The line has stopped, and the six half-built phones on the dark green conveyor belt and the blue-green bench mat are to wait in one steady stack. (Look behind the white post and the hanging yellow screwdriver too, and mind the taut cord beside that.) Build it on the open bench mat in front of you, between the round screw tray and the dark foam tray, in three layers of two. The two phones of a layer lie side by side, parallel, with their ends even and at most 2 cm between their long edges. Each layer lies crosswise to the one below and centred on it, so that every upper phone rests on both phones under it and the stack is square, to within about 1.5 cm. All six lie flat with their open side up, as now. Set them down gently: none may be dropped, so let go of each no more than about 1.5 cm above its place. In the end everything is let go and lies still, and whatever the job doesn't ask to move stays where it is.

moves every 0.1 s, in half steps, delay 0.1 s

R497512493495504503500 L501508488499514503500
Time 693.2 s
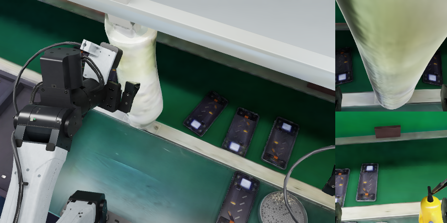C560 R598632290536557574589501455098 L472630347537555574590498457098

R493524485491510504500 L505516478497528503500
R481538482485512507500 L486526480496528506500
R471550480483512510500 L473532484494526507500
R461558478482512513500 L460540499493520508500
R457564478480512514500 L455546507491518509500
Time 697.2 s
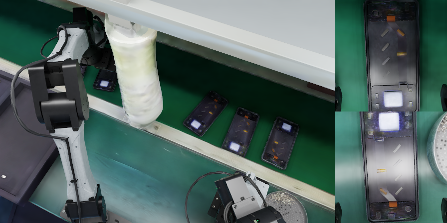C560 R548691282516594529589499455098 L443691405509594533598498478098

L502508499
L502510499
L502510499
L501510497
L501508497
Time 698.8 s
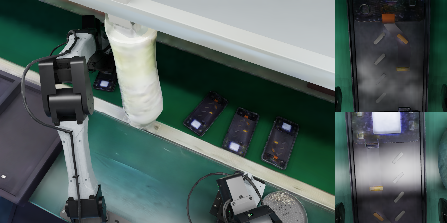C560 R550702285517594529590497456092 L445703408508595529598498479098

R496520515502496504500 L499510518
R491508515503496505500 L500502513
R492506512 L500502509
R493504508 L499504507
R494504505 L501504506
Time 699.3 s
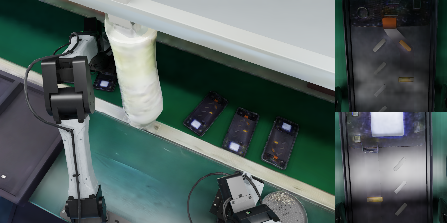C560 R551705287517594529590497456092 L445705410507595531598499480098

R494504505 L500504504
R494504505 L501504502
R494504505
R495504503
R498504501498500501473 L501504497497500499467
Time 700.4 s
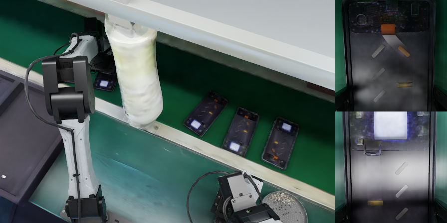C560 R550705288515594530590500457080 L445705411508594532598499479080

R504452489495502498490 L500456496
R493438499500506500490 L499440483496498502490
R481430511506508499490 L495428474
R457444517507508501490 L493420455
R443456520506506499490 L489404443505498502490
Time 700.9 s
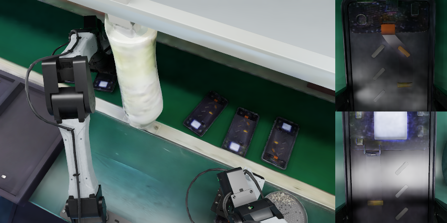C560 R546697288514595528590500457080 L445703407508596526598498480080

R435472517505506497490 L488402431505496502490
R434482515505508496490 L486406432508496503490
R434484515505510496490 L484422431508496503490
R441482516506510495490 L482438431507496501490
R457482517507510497490 L481446449509496500490
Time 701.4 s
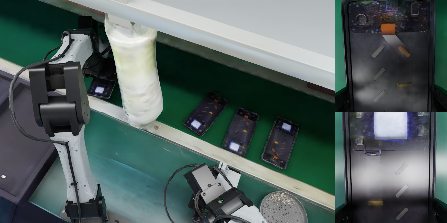C560 R532696289512596527591500460080 L446694394507597524598498481080

R469482514509510496490 L482452462510496502490
R477482513508508494490 L485454472512498501490
R477484513506506495490 L487456473512498501490
R480482514506504495490 L486456478512498501490
R488484512506506495490 L487456486513498500490
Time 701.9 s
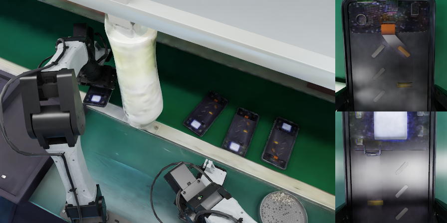C560 R524696291512596527591500459080 L444692384507597522598497483080

R490484511508504494490 L489458490514500502490
R490484511508504494490 L489462490512500501490
R488482512508502494490 L490462487512500501490
R487482515506502495490 L488462488512500501490
R493482514506502495490 L489462490512500501490
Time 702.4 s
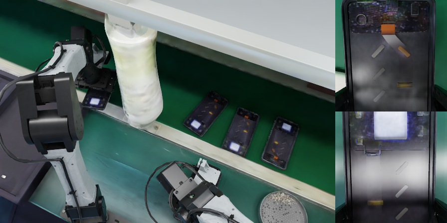C560 R521696291512596527591500459080 L444691382506597522599497483080

R499484512506504495490 L489462496512500501490
R503484507506504495490 L491462500512500501490
R503484507506504495490 L492464502512500501490
R503484507506502495490 L492464502512500501490
R503484507506502495490 L492464502512500501490
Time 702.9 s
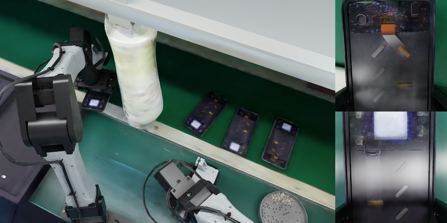C560 R520696292513595527591499459080 L443691380506597523599497484080

R503486507507502497490 L492468502510500502490
R504490505505502497490 L495478503507502501490
R503494503 L498494501
R501494502 L500504500
R498494501 L502506499
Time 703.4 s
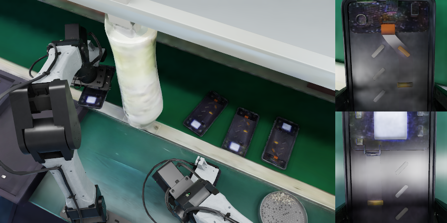C560 R520695293515594529591498458080 L442686381505596528599499483080

R498496501 L503506501
R498496501 L501504502
R498496501
R498496501
hold
hold
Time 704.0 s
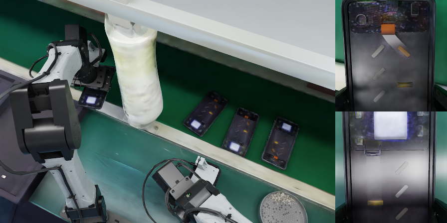C560 R520694293515594530591499458080 L442686381505596528599499483080

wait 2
R493514508503498503490 L502502504
R484526514507496506490 L501502506502500499490
R491544509504496505490 L498500496504500500490
R499560498 L498500486
R507564490496496495490 L497502464504498500490
R508562488493496494490 L495492450506496499490
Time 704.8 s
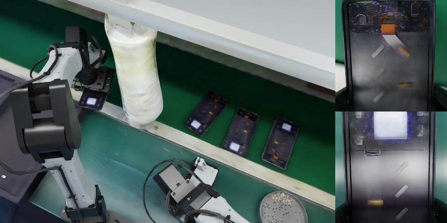C560 R520699293513594532591502458080 L442689378506596526599499483080

R505548491493496494490 L495480436511494499490
R504536494496496495490 L495474432513492499490
R504526494497496497490 L501480425511492499490
R505524491496496495490 L504488423506492499490
R507522490494496496490 L506494422504492500490
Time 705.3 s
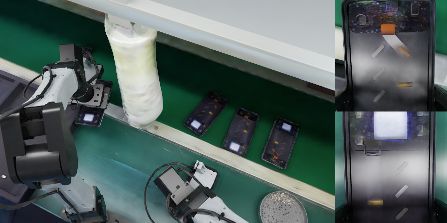C560 R520702293513594532591502459080 L442688363505596529599499486080

R507522490494498496490 L505496421504490498490
R507522490494498496490 L507496420502490499490
R507520490494498496490 L508496417502490499490
R504514494 L512500415500490500490
R499506498 L513506408496490500490
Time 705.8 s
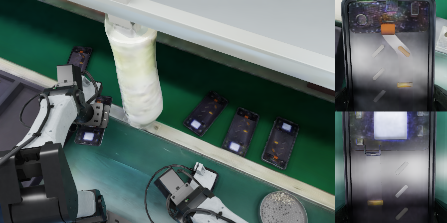C560 R521705292515594530592499460080 L444688347504595531599499490080

R498502501500500500514 L514508406494488501490
R498500501501500502513 L518510404492488502490
R499500498500500500511 L520512405492488502490
L525512405492488502490
R503494497 L533512414493488503490
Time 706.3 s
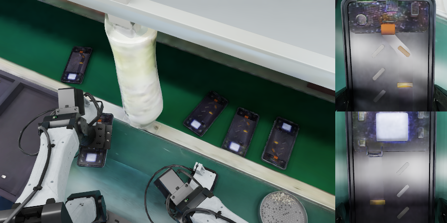C560 R520705293514594531592499460091 L447688332504595532600498494080

R503488497 L539512423495488503490
R504470494497498499500 L550512437497492503490
R503452492497496497500 L552512445499494503490
R504438514500492500500 L559512455499498503490
R507434534502488504500 L558510464501498502490
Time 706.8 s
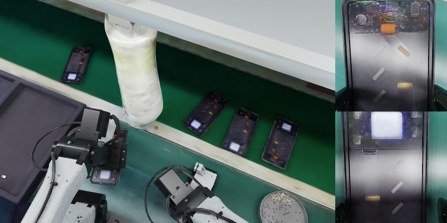C560 R521701292515594530592497462091 L462689320507594533599497487080

R527452549501490502507 L559510471501500502490
R546470558498494501507 L559510475503500503490
R553480562498496501505 L561510479503500503490
R548484566 L563508484505500502490
R543488570498494501500 L565506488507500501490
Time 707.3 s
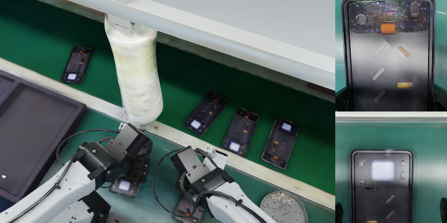C560 R530696303515594530592498461096 L477691313512595530596496473080

R542490573499494503500 L569500492508502498490
R542490573499494503500 L576494494510506498490
R543488575500494504500 L582488496512508497490
R541488576500494504500 L580486496512508497490
R542488577500494504500 L572486498512508497490
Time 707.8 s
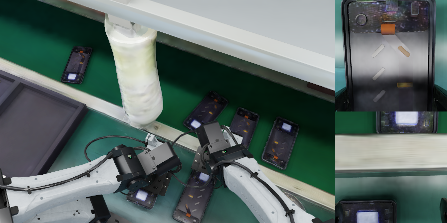C560 R541695317516595528592496460096 L492694307512596526592499461080

R543488575500496504500 L554488502510504498490
R544488572 L538490502511504499490
R542488569 L523488507511500499490
R537490562499496503500 L511488510511498499490
R529492548 L504486514509496500490
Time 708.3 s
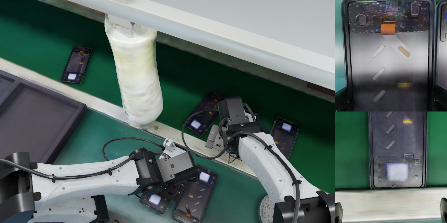C560 R551694332515595529591497460096 L499695305513596525590499457080

R522494538499498503500 L502486514509496500490
R519494531 L501486513509496500490
R516494530 L501488513509496500490
R514494526 L500490509507496501490
R509496520500500504500 L498494505505498502490
